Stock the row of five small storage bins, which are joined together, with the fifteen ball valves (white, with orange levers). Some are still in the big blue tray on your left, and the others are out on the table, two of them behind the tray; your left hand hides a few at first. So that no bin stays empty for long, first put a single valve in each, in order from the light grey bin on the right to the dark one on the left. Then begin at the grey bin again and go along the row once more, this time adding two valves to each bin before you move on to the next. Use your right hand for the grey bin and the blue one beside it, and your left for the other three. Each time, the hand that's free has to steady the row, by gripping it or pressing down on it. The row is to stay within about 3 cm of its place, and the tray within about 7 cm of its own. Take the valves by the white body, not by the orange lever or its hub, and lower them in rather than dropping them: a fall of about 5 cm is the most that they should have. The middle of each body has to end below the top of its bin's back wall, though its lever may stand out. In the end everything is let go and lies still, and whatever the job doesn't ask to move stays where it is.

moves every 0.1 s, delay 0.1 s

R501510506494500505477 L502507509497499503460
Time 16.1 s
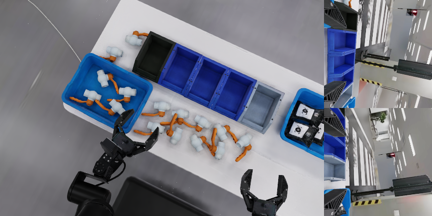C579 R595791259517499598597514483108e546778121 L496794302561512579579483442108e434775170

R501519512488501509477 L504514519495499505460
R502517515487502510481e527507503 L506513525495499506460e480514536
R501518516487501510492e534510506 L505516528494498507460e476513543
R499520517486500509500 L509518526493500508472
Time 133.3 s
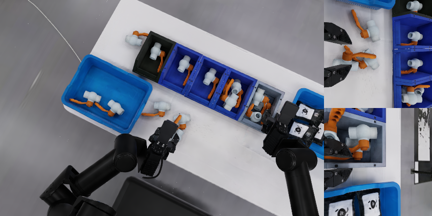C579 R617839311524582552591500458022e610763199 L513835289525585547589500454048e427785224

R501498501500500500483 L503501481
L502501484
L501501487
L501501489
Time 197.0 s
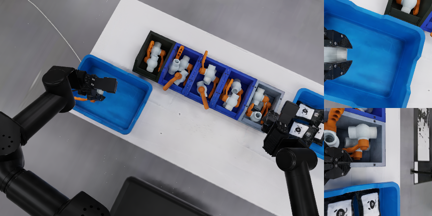C579 R618839311524582552591500458003e610763199 L447836330522597505489507401029e402731260

L542468522507484494490
L541468522507484493490
L542468522507485492490
L541469522506485492490
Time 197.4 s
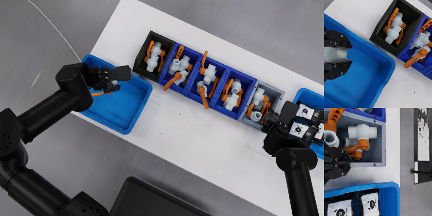C579 R618839311524582552591500458003e610763199 L463824339526594520515516402029e404731262

L541468522506485492490
L525479514504492495490
L509491505502498498490
L499498502
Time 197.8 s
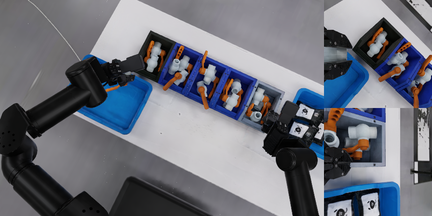C579 R618839311524582552591500458003e610763199 L475815345530591530531520407029e408733265

L500498501
L500498501
L500498501
L500498502
L499498502
L499498501
L499498502
L500498502
L500498502
L500498502
L500498502
L500498502
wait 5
L508503509500493497490
L515505519501486495490
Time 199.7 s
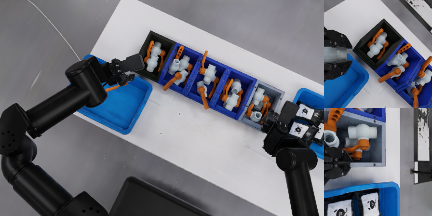C579 R618839311524582552591500458003e610763199 L475815346530590532534521408029e409733266

L519507521501483494490
L519507521501483494490
L519507521501484493490
L519507521501484492490
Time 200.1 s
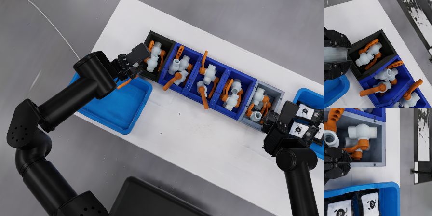C579 R618839311524582552591500458003e610763199 L483817356529587541556519420029e416740270

L518508522501483492490
L519508521501484492490
L519507521501484491490
L518507522501484491490
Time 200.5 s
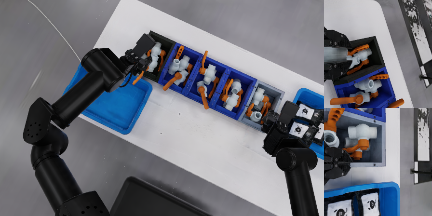C579 R618839311524582552591500458003e610763199 L490820365527582550576513436029e425748273

L517514519501487492490e525522500
L515519516501491494490e523520499
L507515508500495497490
L502513503
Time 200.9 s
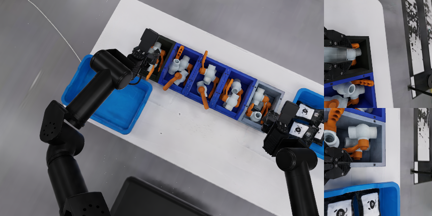C579 R618839311524582552591500458003e610763199 L497825372527579555586506449029e434755274

L500514503
L501516500
L500514499
L500512499
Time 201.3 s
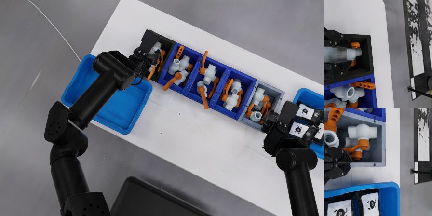C579 R618839311524582552591500458003e610763199 L497830374527579556586506450029e436757273

L500511499
L500508499
L501507499
L501508499
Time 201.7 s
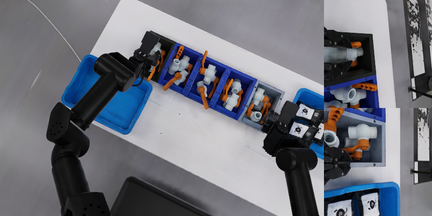C579 R618839311524582552591500458003e610763199 L497833374527579556587506450029e437758273

L500509499
L499506499
L500504499500500500514
L501502500500500500509
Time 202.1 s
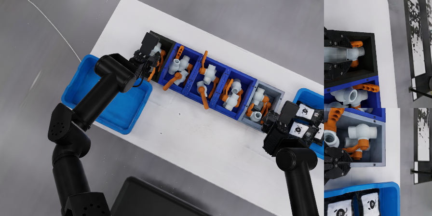C579 R618839311524582552591500458003e610763199 L497835373527579556587506450029e438758273

L501502499500500500508
hold
hold
hold
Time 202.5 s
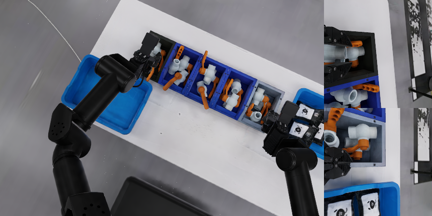C579 R618839311524582552591500458003e610763199 L497836373526579556587506450037e438759273

hold
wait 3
R499501499500500500524 L498489498
R499500498500500500524 L497477496
R500499499500500500520 L494468492500500500540
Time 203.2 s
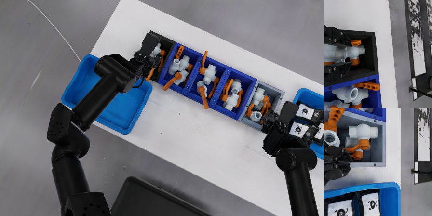C579 R617840311524582552591500458012e610763199 L497834372526579555587506450037e436758273

R502496501500500500507 L493467487500501500540
R503497501 L494474489501501500540
R502491500 L492476487501500500540
R501485499 L490475481500500500530
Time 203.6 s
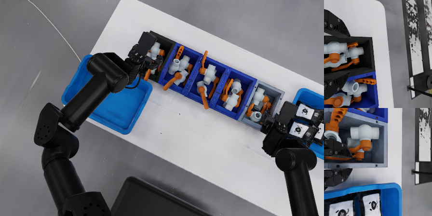C579 R617840310524582552591500459025e610763199 L495822368527579556586506450082e429755271

R502481500 L488471480500500500519
R503486501 L493482488500500500507
R502479499 L498494497
R500470496
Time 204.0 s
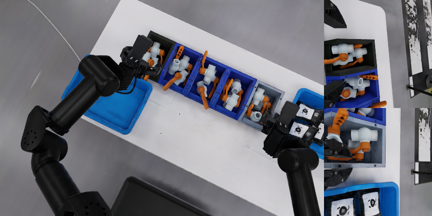C579 R616835309524582551591499459025e612762197 L491813362527579556586506450108e422752268

R498464492502501500540
R496466490502500500540
R496473489501500500540
R499484495501500500540
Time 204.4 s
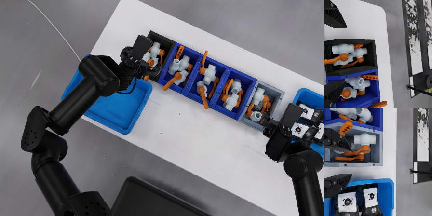C579 R614824305524582552591500458059e616761193 L491814361527579556586506450107e422752268

R499487495501500500540
R498487492501501500532
R499485494501501500518
R499488495501500500507
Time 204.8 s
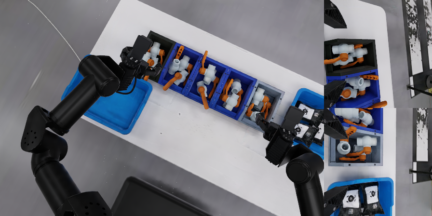C579 R613819302524582552591500458104e617760191 L491814361527579556586506450107e422752268

R500489496
R500491496
R500491496
R501491496e499503496
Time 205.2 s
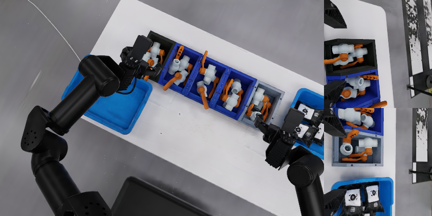C579 R612816300524582552591500459108e618760189 L491814361527579556586506450107e422752268

R501491497e499503497
R500493499
R501494501
R502496501
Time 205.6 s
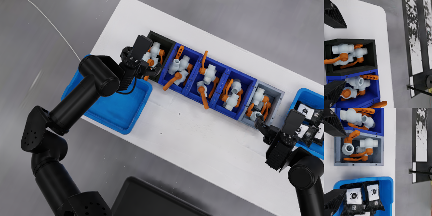C579 R611815299524582552591500459108e618761188 L491814361527579556586506450107e422752268

R502496501
R503496501
R503496501
R502496501
R502496501
R502496501
R502496501
R502496501
R502497501
R502498500
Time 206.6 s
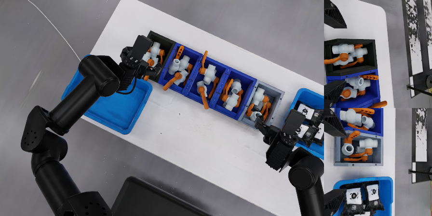C579 R611814299524582552591500459108e618761188 L491814361527579556586506450107e422752268

R502499500
hold
hold
hold
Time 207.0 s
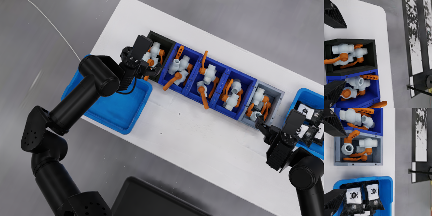C579 R612814298524582552591500458108e618761188 L491814361527579556586506450107e422752268

hold
hold
hold
hold
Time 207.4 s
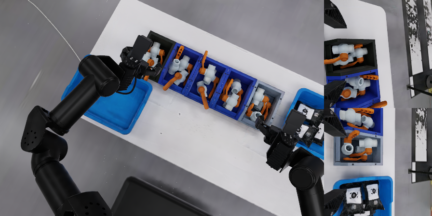C579 R612814299524582552591500458108e618761188 L491814361527579556586506450107e422752268

hold
hold
hold
hold
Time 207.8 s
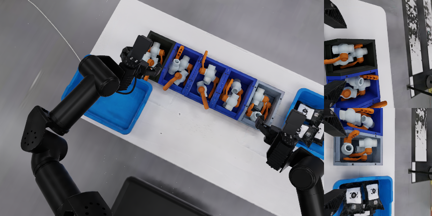C579 R612814299524582552591500458108e618761188 L491814361527579556586506450107e422752268

hold
hold
hold
hold
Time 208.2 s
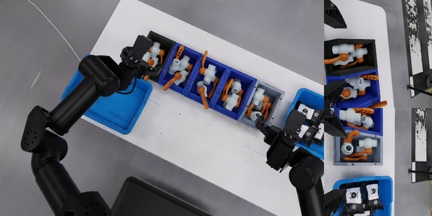C579 R612814299524582552591500458108e618761187 L491814361527579556586506450107e422752268

done
